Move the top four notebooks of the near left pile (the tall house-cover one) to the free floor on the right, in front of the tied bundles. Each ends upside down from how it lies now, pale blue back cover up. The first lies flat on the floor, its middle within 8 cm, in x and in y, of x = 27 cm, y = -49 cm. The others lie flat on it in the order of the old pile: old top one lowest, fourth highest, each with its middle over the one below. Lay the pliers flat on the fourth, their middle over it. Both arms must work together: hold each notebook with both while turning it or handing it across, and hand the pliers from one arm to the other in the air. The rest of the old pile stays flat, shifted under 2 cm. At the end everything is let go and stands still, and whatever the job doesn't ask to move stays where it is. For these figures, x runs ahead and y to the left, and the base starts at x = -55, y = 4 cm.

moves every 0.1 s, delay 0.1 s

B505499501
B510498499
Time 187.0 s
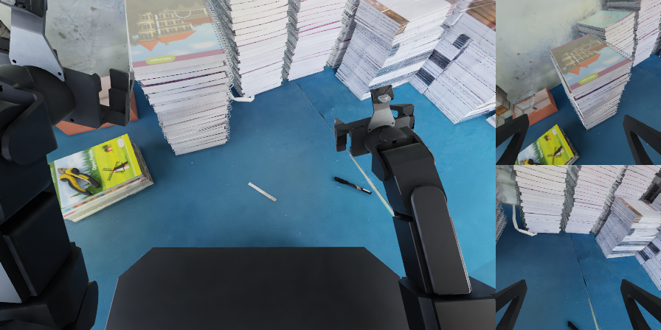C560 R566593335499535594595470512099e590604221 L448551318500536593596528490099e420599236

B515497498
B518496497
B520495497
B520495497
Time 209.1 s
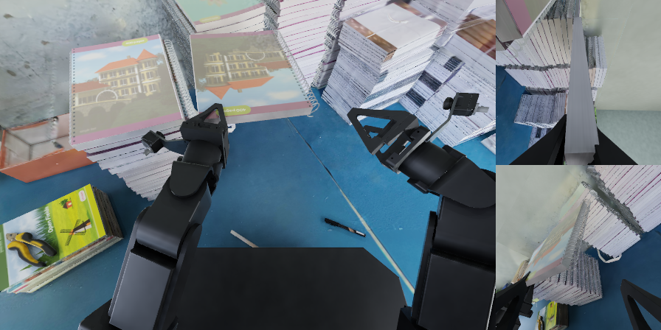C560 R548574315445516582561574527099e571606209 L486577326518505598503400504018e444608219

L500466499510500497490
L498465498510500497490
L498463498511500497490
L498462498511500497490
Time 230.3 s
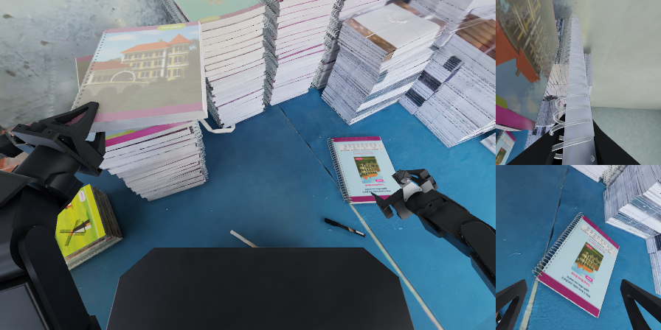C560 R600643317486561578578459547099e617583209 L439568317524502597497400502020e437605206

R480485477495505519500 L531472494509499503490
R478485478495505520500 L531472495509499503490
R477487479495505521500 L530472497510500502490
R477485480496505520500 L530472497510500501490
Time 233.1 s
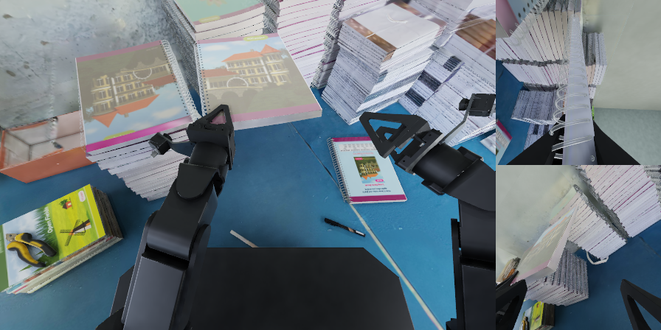C560 R554575315449519584568568526099e590600206 L489578325519504598501400504020e450608217

R487502499499497505500 L493465502510499498490
R489505500498498505500e485505500 L494469501508499497490
R488503500498498505500e484505501 L495478499506499498490
R489502501498499505500 L497489499e489498506
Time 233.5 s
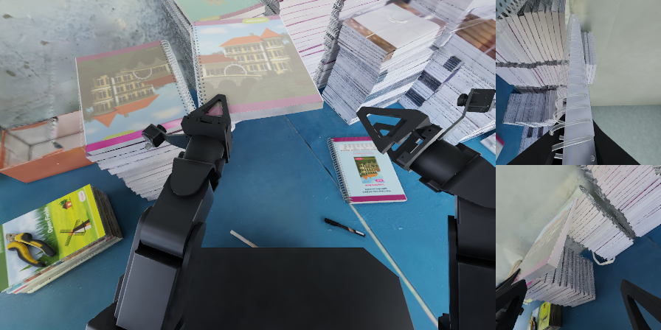C560 R551572315446517583565571528099e588602208 L488571325519496598501400496020e447608219

R490503500498499504500 L498498500e488498506
R491506500498499503500
R492509499498498502500 L502499499
R494510499498498502500 L502499499
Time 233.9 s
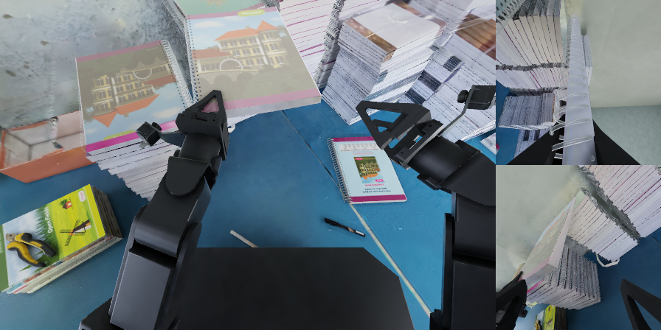C560 R550570315447515583563573527099e585603209 L487570325518495598501400495020e445608220

R495510500498498502500
R495510500498498502500
R495511500497499502500
R497511500497499502500
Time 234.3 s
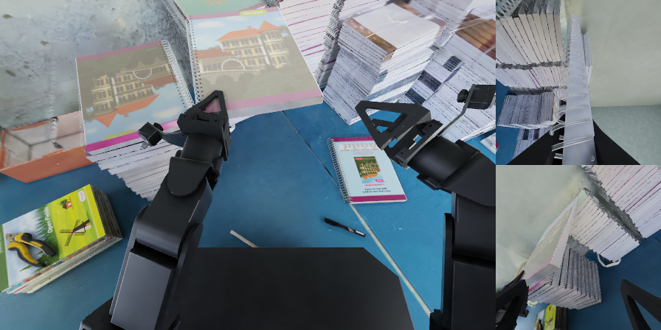C560 R549570315446514583562573529099e585603209 L487570325518495598500400495020e445608220

R497508500
R499507500
R500505499
R500502498
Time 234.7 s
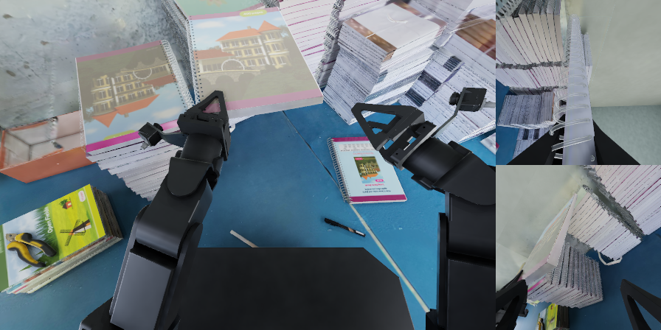C560 R549572315445515582561574528099e584603209 L487570325518495598500400495020e444608220

hold
hold
hold
R489498501497503507500
R478497502495505515500
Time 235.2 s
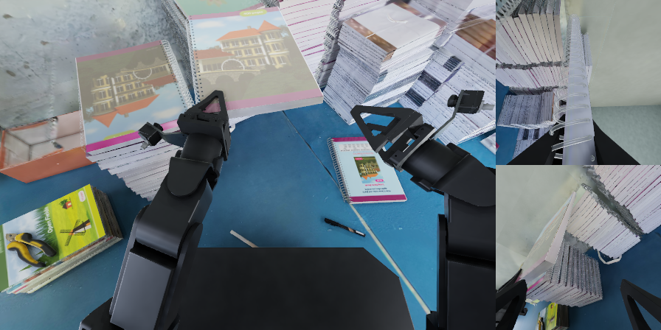C560 R548573315446516582560576526099e582604208 L487570325519495598500400495020e444608220

R467492501496504519500
R469489500496504518500
R472489501496504518500
R471488501497505518500 Le494498504
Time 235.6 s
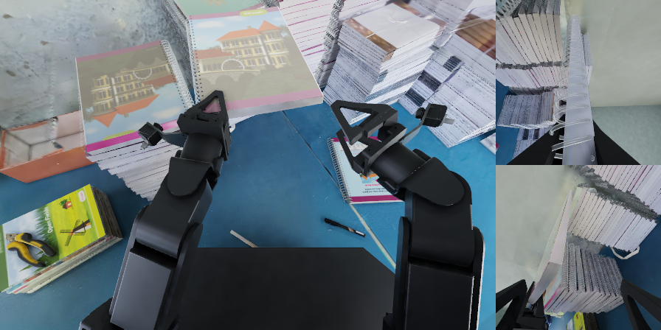C560 R538574317449510585541590514099e566607209 L487569325519495598500400495020e444608221

R471489501496505518500 Le493498505
R471491500496504518500e476499499
R484492499498503510500e504499501 Le500499501
R483495499498500507500
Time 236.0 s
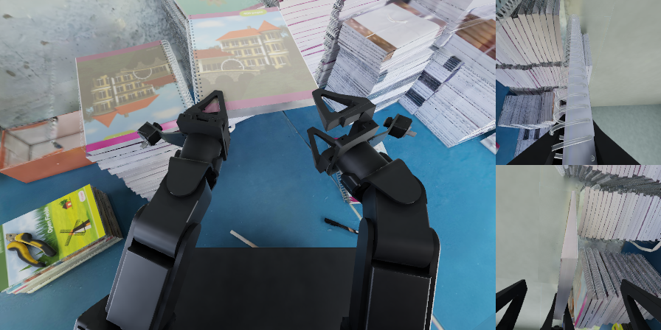C560 R527572318454503589516599505099e550608209 L487570325519495598501400494020e442608221

R493494500500501505500e506499503 Le500499501
R483494502498502510500e494499503
R483498508497502507486
R479497513498501507486
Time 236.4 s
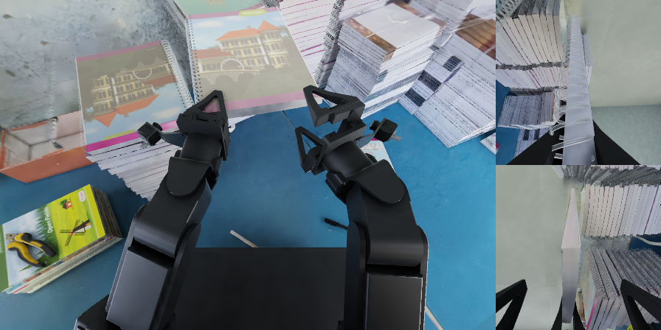C560 R522571319457501590506600502096e551608210 L487570325518495598501400494020e442608221

R481497522499500505492e501502528
R483495528e515504539
R486492531503498497500
R488498529
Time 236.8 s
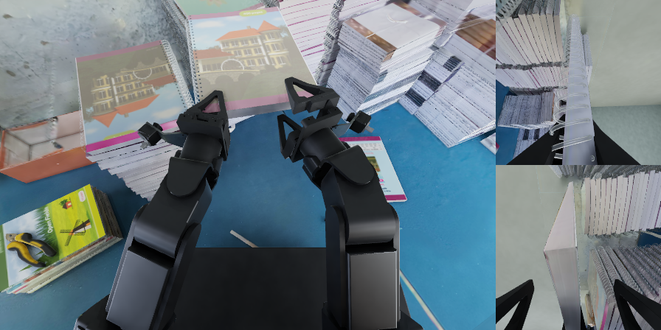C560 R515571326458499591499600500084e549609218 L487570325519495598500400495020e442608221

R491498519500499499460e510499525
R495496509500500500460e510499515
R499495502502499498460
R503496502501500498460
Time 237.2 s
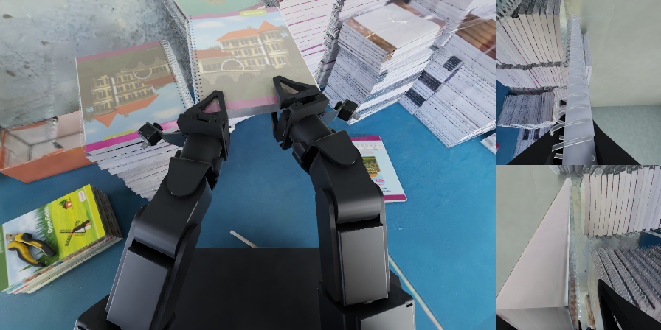C560 R512571332457500590498600499042e551609226 L487570325519495598500400495020e442608222

R502497502501500498466
R502499502500500498482 L499497500
R501498502501500499482 L499496500
R501499502500500499482 L499497500
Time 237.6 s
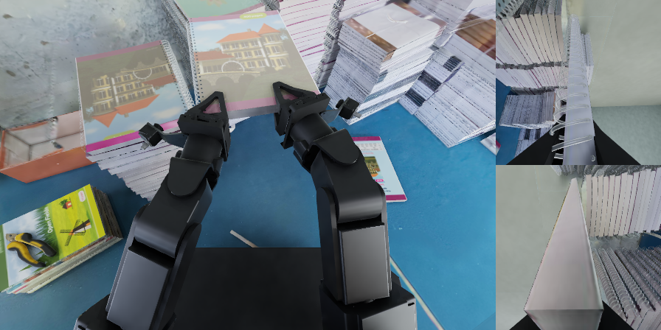C560 R512570332457499590499600500018e551609226 L487570325519496598501400495020e442608222

R501500502 L499497500
R502500501 L499497500
R502500501 L499497500
L500497500
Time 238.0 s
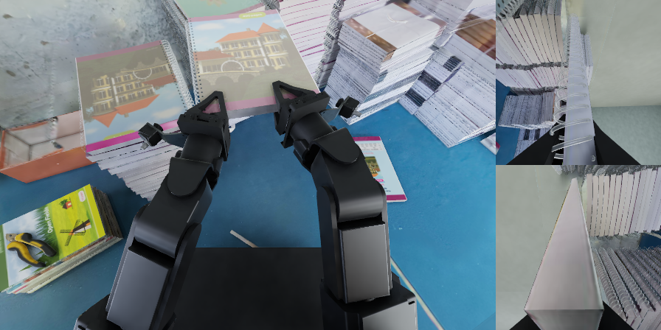C560 R512570332457499590499600501018e552609227 L487570325518495598500400495020e442608222

R511500500501500500490 L510499499
R522501499502500501490 L521501499
R531502499 L530503499
R535503499501503501490e532498492 L534507499
R534501497502503501490e534497489 L533507497e513500509
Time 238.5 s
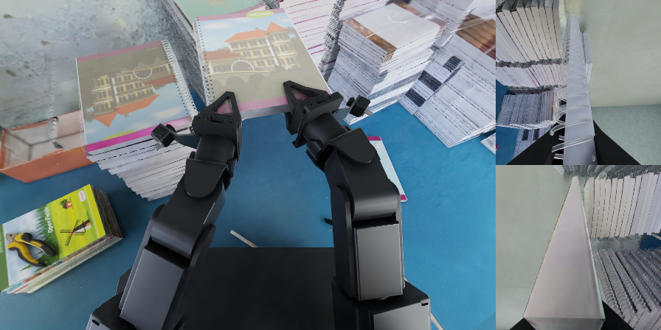C560 R518570332455497589498600502018e557609226 L493570325518494598501400494020e445608223

R534500496503502500490 L534508497e511500511
R523499498502503501490 L522505499498501500526
R512499498 L511504499498501500526
R505497499 L505503499498500500522
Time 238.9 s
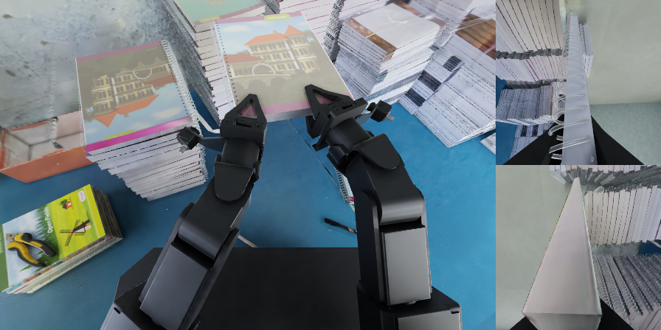C560 R527572332456496589499600504018e566608223 L502571324519493598500400493033e448609226

R504493498 L504508499497500501500
R504491498502501501490 L504508499497500501500
R504491498502501501490 L504508499497500501500
R503491498502501501490 L503508499
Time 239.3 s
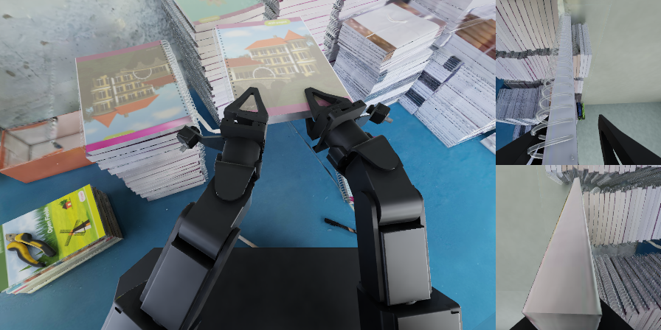C560 R528574332456497590499600502018e567608223 L502570324519493598499400493046e449609226

R502491498 L502507500
R501492499 L501507500
R511491501 L493508491498499501529
R522491504 L486509481498500501529
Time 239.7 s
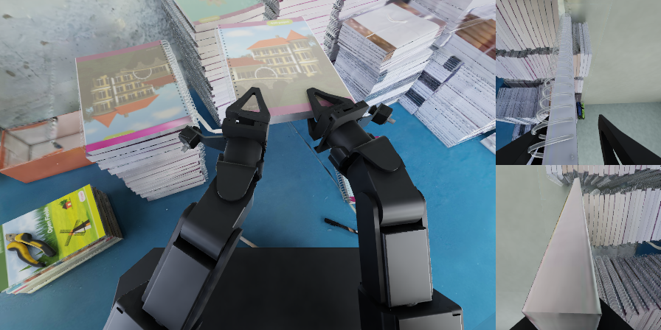C560 R529573332457497590499600502018e567608222 L503569324519492598499400492052e449609225

R527489505 L480513475497500502517
R525487506503499500490 L477518475496500503500
R521487505503494499490 L478516480496501504500
R521487504502491496490 L477515485496502506500e466491482
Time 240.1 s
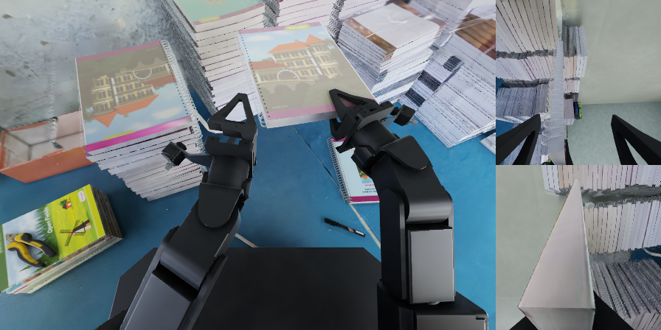C560 R540575333457500590499600500018e574607221 L497569315519491598498400491074e443608217

R524490503501489493490 L474513496496504510500e460490496
R526492502500488493490 L472513503495505513500
R525494501499487492490 L469508512495506515500
R525495502499488492490 L470502518497507516500
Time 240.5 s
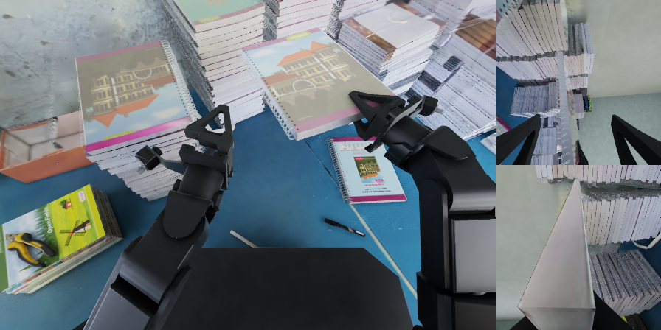C560 R550576332443507582508600497018e589602223 L489572313527498596509401496074e430605216

R526496503498488493490 L467498521499507517500
R527497503498488493490 L468503519497507517500
R527497504499488492490 L466503520497506517500
R528498504498488493490 L467503520497506517500
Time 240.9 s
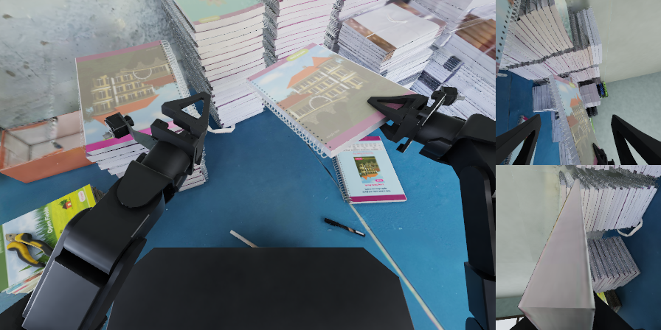C560 R560579330430519569520598494018e605594225 L480570319538506592529404495074e413598226

R518495505499493497490 L466503521497506517500
R507493506 L464505522496506517500
R498491505 L462507524495505518500
R495489503503499502490 L461509525495504518500
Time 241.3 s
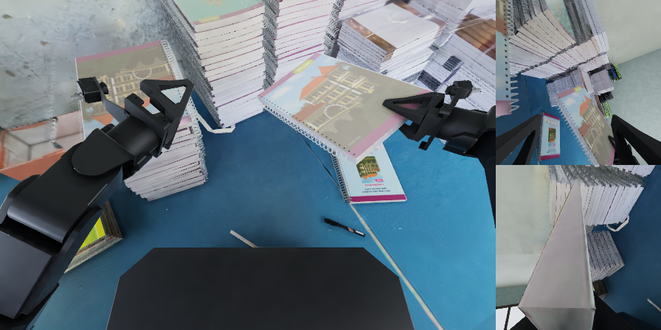C560 R567581330427526563527596492018e613588226 L471568324548516586547413490074e397587234

R496490503502499502490 L461507525495504517500
R496491502 L460509525494503517500
R498494502 L460508526494502516500
R499497501 L462509525493501516500
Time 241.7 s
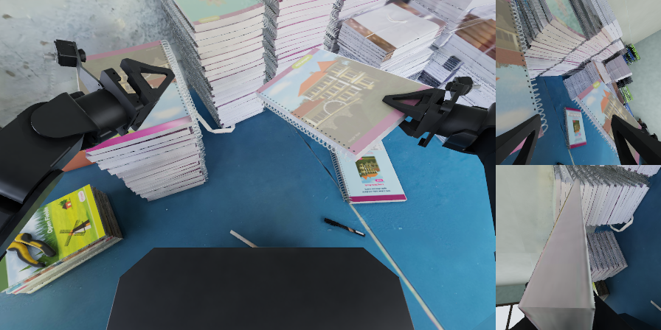C560 R567579331426523563525597494018e613589227 L461567331552529580564425486074e385573241

R499498500 L463510526493499515500
L463508527493498515500
L471509519494497510500
L472507518495495509526
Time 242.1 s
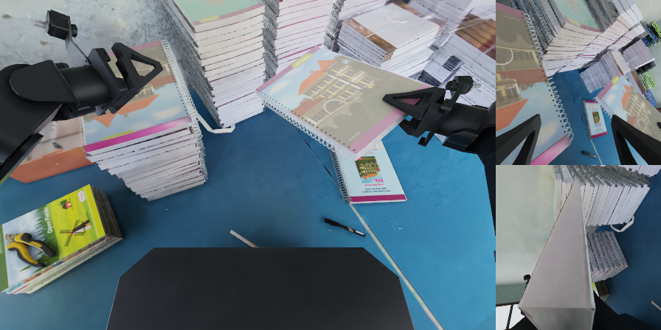C560 R566578331426523563525597494018e613589228 L454568338550543575576436487074e379562248

L473510517494496509526
L471505520495496509515
L474506515495495506500
L477507512496494505500
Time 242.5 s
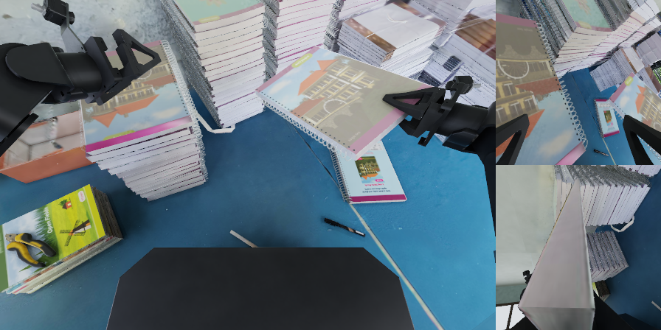C560 R566578331426523563525597494018e613589228 L450568342545550574581443489099e378557252

L479507512495495505500
L479506512495495505500
L477504513496494505500
L479507511496495505500
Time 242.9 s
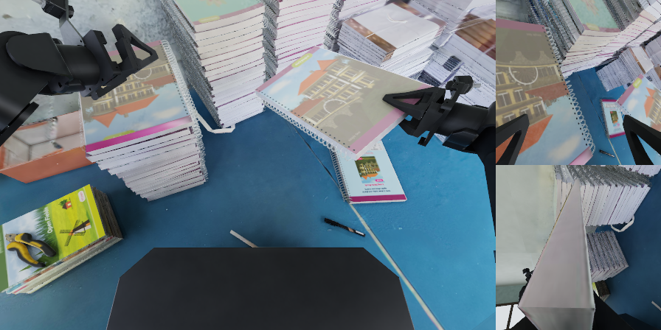C560 R566578331426523563525597494018e613589228 L447569345541555573584447492099e378555255

L479506512496495505500
L479506511496495504500
L480504509497495503500
L482505506497495502500
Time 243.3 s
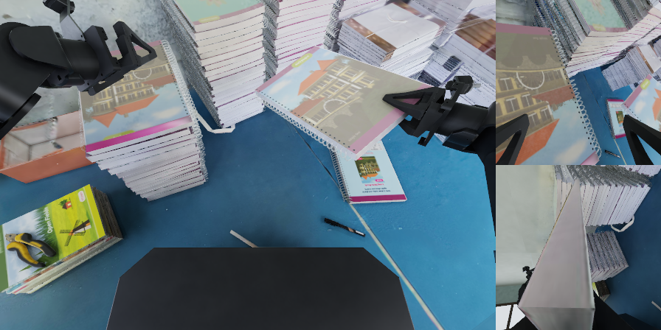C560 R566578331426523563525597494018e613589228 L446569347538558572587450494099e379553257

L483505505498495502500
L484505505498496501500
L484505504497496501500
L484505504497496501500
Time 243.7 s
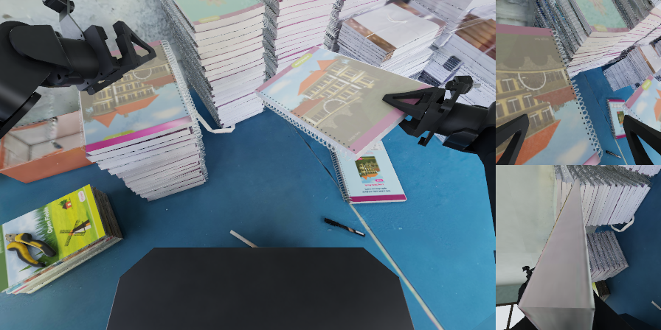C560 R566578331426523563525597494018e613589228 L445570348537558572587451495099e378553257

L487503503498497501500
L493501501
L497499501
L498499500
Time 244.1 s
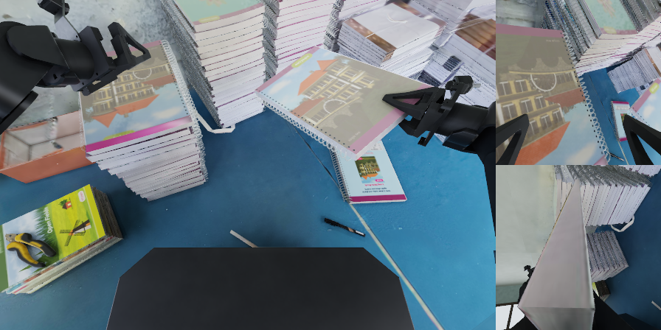C560 R566578331426523563525597494018e613589228 L442571348535560572588452498099e378553256

L498498500
L499499500
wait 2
R511504498502495493490 L495502510496498502500
R522509497503491486490 L489505520492496505500
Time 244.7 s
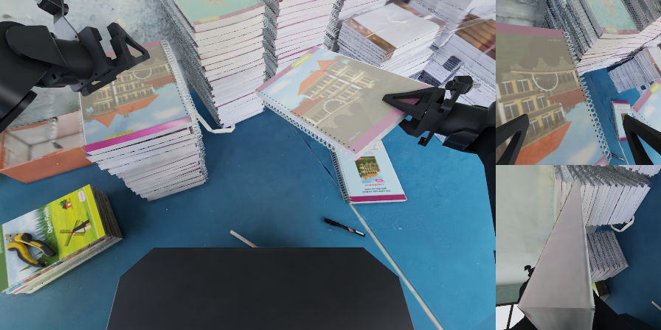C560 R566578331424523562526597496018e614588228 L441571349534561571588452499099e378552257

R534517500502491482490 L486505529492495507500
R542521504501494482490 L490508528491496506500
R538520502501493483490 L491511527490496506500
R537519501501492483490 L488510528491496506500
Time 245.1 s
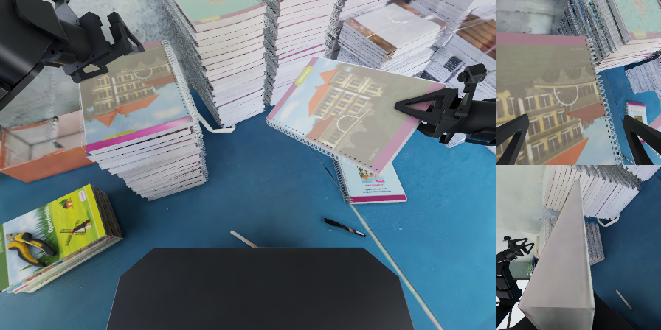C560 R575582329421536550546588509018e622580228 L434573358524573564591461511099e381547266

R538518501501493483490 L488509528491496506500
R540517502501494484490 L487510527491495507500
R540517501501494484490 L489509528491496507500
R540518502501494483490 L490509528490496507500
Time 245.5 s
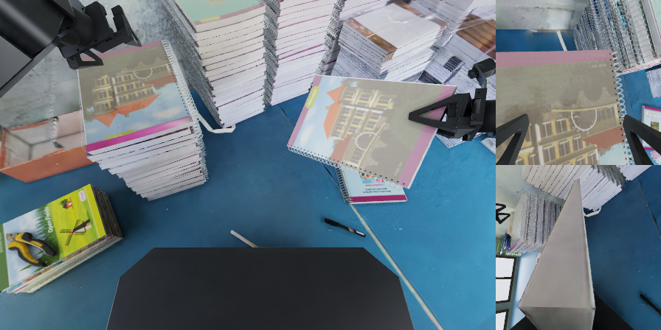C560 R585587327424551540562575523018e629572230 L428577368513582555593471521099e385542276

R541517501501494483490e520467507 L488509528490495507500
R542516501501494483490e520465507 L488509528490496507500e524491529
R544516499501494482490 L487510527490495507500e526491529
R543516501501495483490 L488511527490494506500
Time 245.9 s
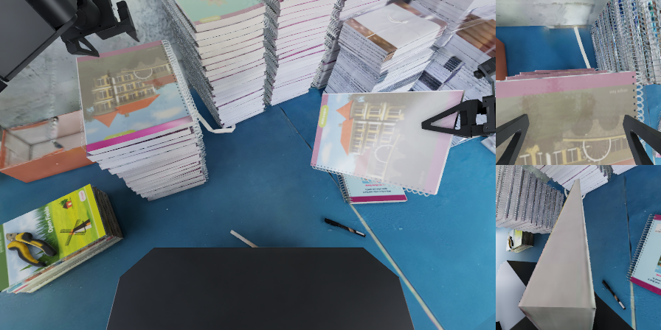C560 R596593326432566532573556539018e635562233 L422580378503590543594483530099e393537287

R541515500501494484490e511475508 L487509527491495507500
R542514500502494484490e512471508 L486508527490495507500
R547514499502495482490 L487512522491496506500
R547514499501496483490 L489514518493496506500
